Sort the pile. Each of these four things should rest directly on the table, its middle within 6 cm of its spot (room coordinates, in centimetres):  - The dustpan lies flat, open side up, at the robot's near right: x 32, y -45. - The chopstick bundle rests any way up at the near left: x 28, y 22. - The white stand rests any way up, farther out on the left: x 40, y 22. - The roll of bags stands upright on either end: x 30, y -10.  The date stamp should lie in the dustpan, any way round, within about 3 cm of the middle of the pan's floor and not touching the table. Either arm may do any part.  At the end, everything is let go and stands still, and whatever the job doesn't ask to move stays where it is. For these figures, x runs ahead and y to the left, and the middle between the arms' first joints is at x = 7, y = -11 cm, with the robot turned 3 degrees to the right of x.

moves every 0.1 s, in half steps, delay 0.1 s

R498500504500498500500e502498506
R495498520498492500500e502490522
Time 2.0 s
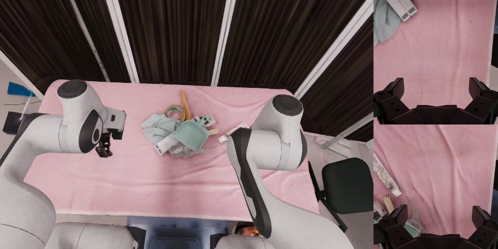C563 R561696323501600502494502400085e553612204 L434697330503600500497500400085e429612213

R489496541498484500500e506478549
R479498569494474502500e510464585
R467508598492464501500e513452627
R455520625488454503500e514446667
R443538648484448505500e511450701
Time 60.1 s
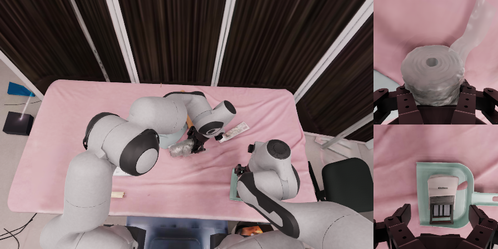C563 R570741312500600500598500480076e577610217 L507764354453587485533501406046e460637307

R502504504 L498498500500500500460
R504504502 L498500500500500500460
R506506500
R506506500
R504504500
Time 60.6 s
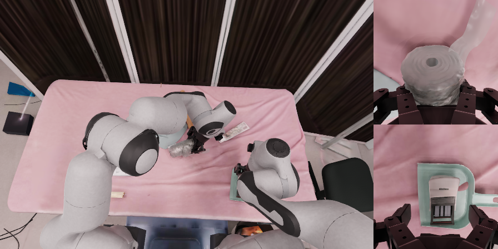C563 R570741313500600499598500480076e578610218 L507764354453587485533501406046e460637306

hold
L500486500
L502472500
L500458500
L500452498
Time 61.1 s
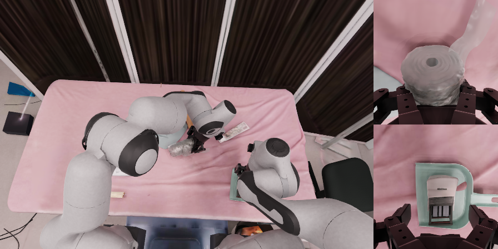C563 R571742313500600499598499480076e578609219 L507762355454587486533502406046e460636306

L499452492
L499458490
L499468486492498501490
L499474486492498499490
Re512506495 L501478486492498499490
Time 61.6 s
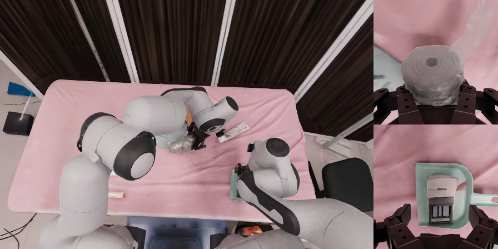C563 R571742313500600499598500480076e578610219 L507755355453587488533505406046e459632303

Re514506495 L501478486492500499490
L501476486490500499490
R496498500 L501480486490500499490
L501486486490500497490
L501492488490500497490
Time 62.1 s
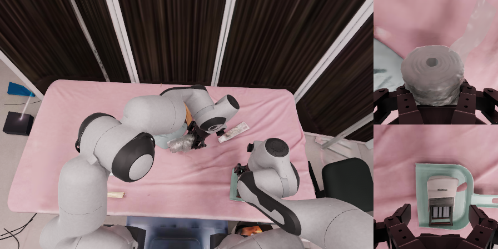C563 R571742313501600499598499480076e579610219 L507752355453587488534505406046e459631302

L501494488490500497490
R498496500 L503496488490500497490
R498496500 L503496488490500497490
R498496500 L503494490492502499490
R498496498 L502494494
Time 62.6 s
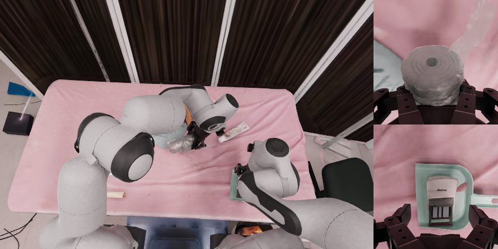C563 R571742313500600499598499480076e579610219 L506752354453587485534502406046e458631302

R498496498 L502496498
R498498496 L504498502
R498500496 L504500504
R498502494 L502500504
R498502494 L504500504
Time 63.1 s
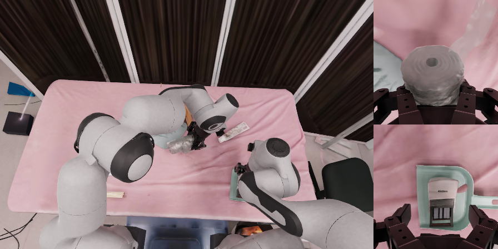C563 R571741314500600500598500480076e579610219 L507751353453587484533501406046e458630302

R498502494 L504500504
R498502496 L504502504
R498502496 L502502502
L502504500
L502504500
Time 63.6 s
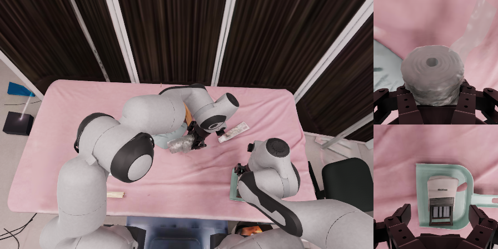C563 R571742313500600499598500480076e579610218 L507751354453587484533501406046e458630301

L502504500
L502504500
L502504500
L495494482499506484490
L491484461498512470490
L482472445497518458490
L463458429500520452490
L450450422502520452490
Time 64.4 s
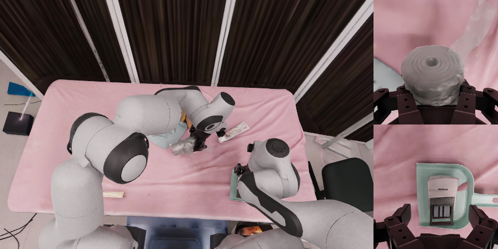C563 R570742313500600499598500480076e579610218 L510750349469593482526490404046e453625297

L442450419504520452490
L442458419505522454490
L442466421507522454490
L443472426507520456490
L443478430507520456490
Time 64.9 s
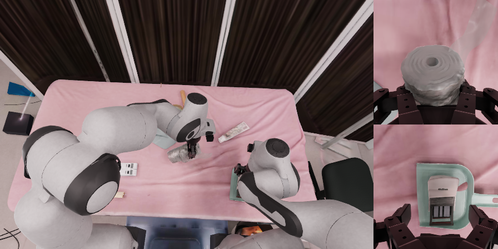C563 R570742313500600499598500480076e579610218 L507742337502598479507479402046e444611278

L443482432509518459490
L443484434511518461490
L441488433511518461490
L441490435509518461490
L439494435507516462490
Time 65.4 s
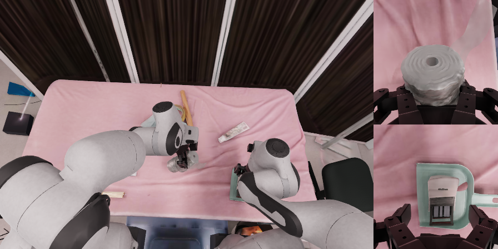C563 R570742313500600499598500480076e579610218 L504738325533591476486479403046e443606261

L441496433505516462490
L447502432503516460490
L451506432503518460490
L453510432501518458490
L455512432501518458490
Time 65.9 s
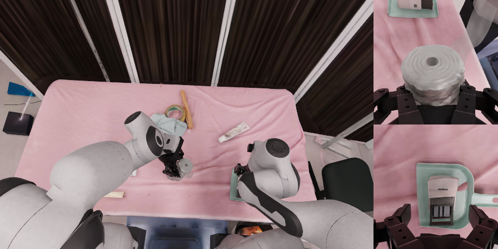C563 R571742313500600499598500480076e579610218 L499736315556577469468486406046e441605254

L457514433499516458490
L459516433497516458490
L463524435495516458490
L464530441493516457490
L471532458494510469490
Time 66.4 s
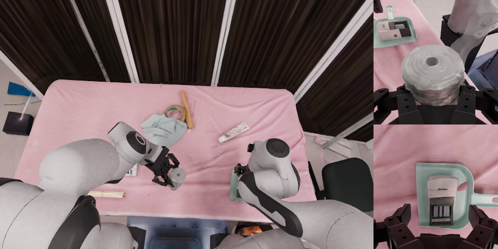C563 R571742313500600499598500480076e579610218 L494736304572557460452498412046e438605258

L476540468493504483490
L482542477494500494490
L487538481
L489536485
L487536489
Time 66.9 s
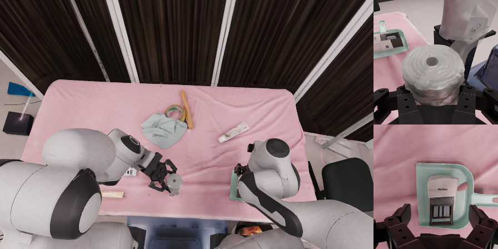C563 R571742313500600499598500480076e579610218 L493740301575549456449501414046e436606267

L485538491498498502490
L485540489
L485538491
L484534493
L484528493
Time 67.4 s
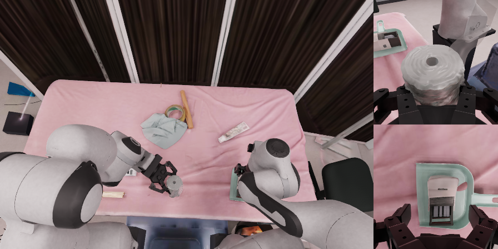C563 R571742313500600499598500480076e579610218 L493743300576548456449502414046e436607271

L484524495
L484522495500496506490
L484520495500496506490
L486518493
L489512489
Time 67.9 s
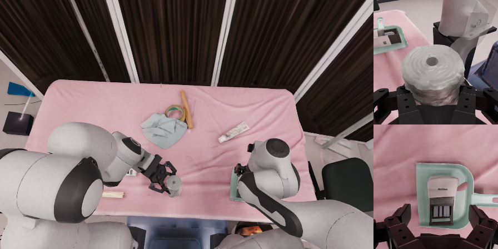C563 R571742313500600499598500480076e579610218 L492745301576549456450501414046e436608273

L493508487
L495504490
L496500494
hold
hold
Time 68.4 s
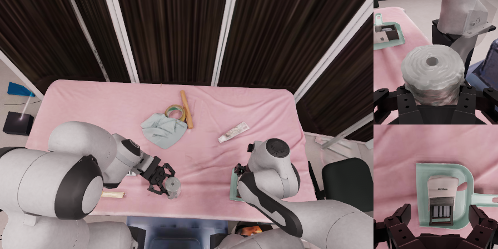C563 R571742313500600499598500480076e579610218 L491746299576549456450499413046e435608274

hold
hold
hold
hold
hold
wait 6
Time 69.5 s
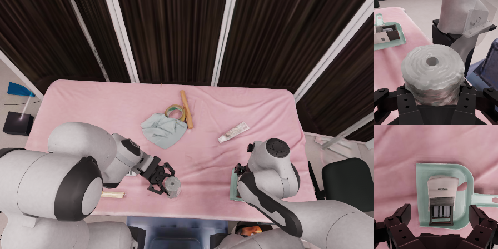C563 R571742313500600499598500480076e579610218 L491746300575549457450500413046e435608273

hold
hold
hold
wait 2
L502500500500500500539
L502500500500500500539
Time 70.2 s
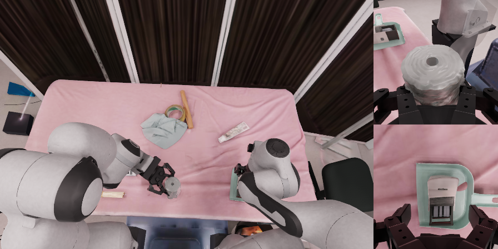C563 R571742313500600499598500480076e579610218 L491746299575549457450500413046e436608273

L502500500500500500539
L502500500500500500533
L500500500500500500521
L500500500500500500509
hold
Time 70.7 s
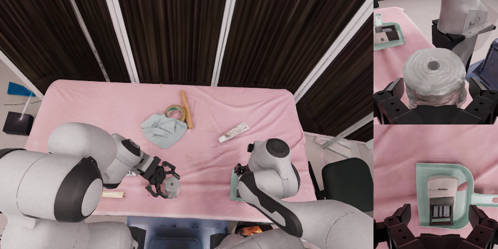C563 R571742313500600499598500480076e579610218 L491746299575549457450500413085e435608272

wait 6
L483486509
L468474520
L454462527
L439454532
L435450533
L437450535
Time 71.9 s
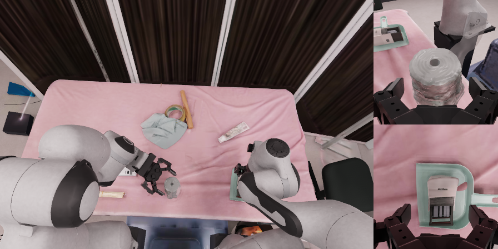C563 R571742313500600499598500480076e579610218 L485741303577549459452502413085e434606268

L439450536
L439452536496506502500
L454466525496506504500
L469482516496504504500
L479494506496506504500
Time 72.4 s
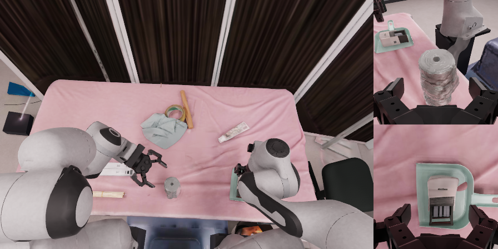C563 R571742313500600499598500480076e579610218 L477733309577549460452503412085e433605263

L486498501496506504500
L486500501496506504500
L486500501496506504500
L488498503496504502500
L494498506
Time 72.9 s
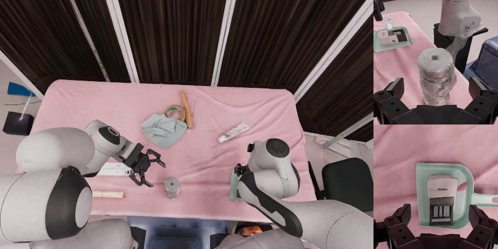C563 R571742313500600499598500480076e579610218 L476733308576550457450501413085e433605263

L498500504
L500504502
L500506500
L502506500
L502506500
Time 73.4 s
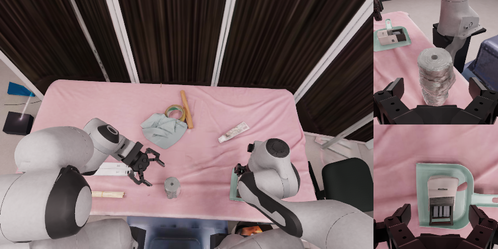C563 R571742313500600499598500480076e579610218 L475732309575550457450500413085e432605263

L502504502
hold
hold
hold
hold
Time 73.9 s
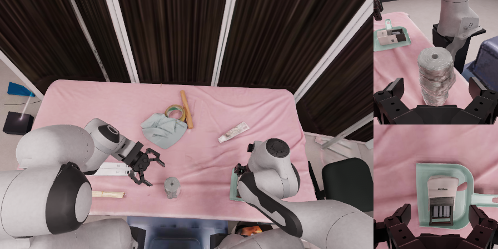C563 R571742313500600499598500480076e579610218 L475733309576549456450500413085e432605265

hold
hold
hold
hold
hold
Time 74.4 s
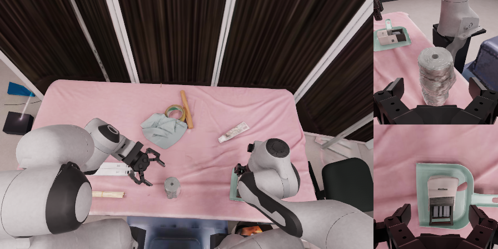C563 R571742313500600499598500480076e579610218 L475733309576549456450500413085e432605265

hold
hold
hold
hold
hold
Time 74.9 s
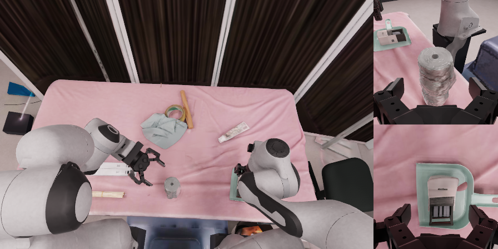C563 R571742313500600499598500480076e579610218 L475733309576549456450500413085e432605265

hold
hold
hold
hold
hold
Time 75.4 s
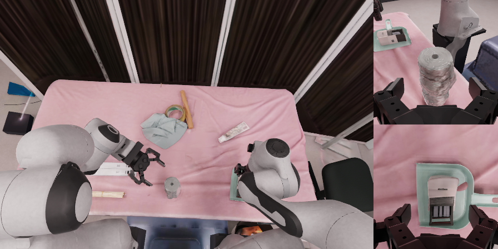C563 R571742313500600499598500480076e579610218 L475733309576549456450500413085e432605265

done
